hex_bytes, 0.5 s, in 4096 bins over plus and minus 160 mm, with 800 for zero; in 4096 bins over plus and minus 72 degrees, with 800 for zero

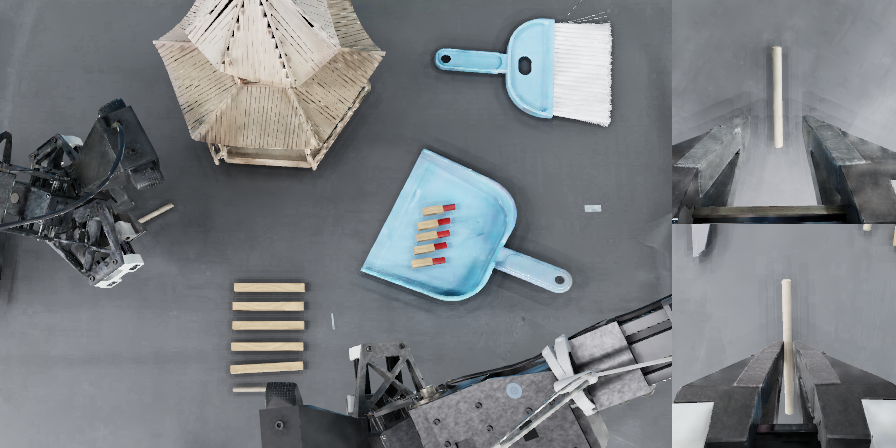R 19 752 9, -25 97 -1, -10 -2 99, 3. L -228 786 231, 32 93 18, 49 0 -87, 27. Camera 809, -1 96 27, 100 1 0

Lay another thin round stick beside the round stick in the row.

AC091EA847EF826871FFF7E57F78548008017FB9FE
